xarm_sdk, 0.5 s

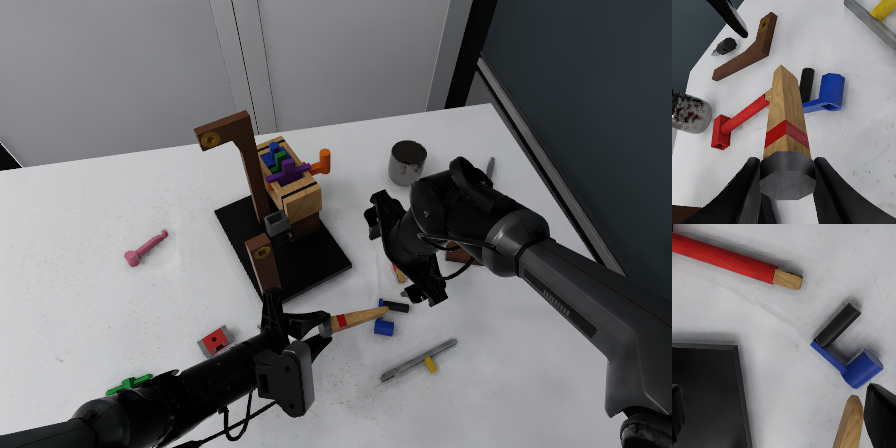R 366 -186 125, 24 10 -96, -92 -30 -26, 88. L 297 -67 89, 43 -80 -42, -66 3 -75, 28. Camera 81 -54 646, 57 -9 -81, -16 -99 0
right.set_servo_cartesian([366.4, -186.3, 125.3, -164.8, 1.1, -71.7])
right.set_gripper_position(715)
left.set_servo_cartesian([296.7, -67.2, 88.6, -119.1, -31.1, -135.9])
left.set_gripper_position(226)

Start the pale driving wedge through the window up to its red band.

right.set_servo_cartesian([405.9, -221.5, 114.1, -159.5, -9.1, -64.8])
right.set_gripper_position(734)
left.set_servo_cartesian([317.8, -52.5, 130.4, -113.2, -33.6, -135.6])
left.set_gripper_position(0)
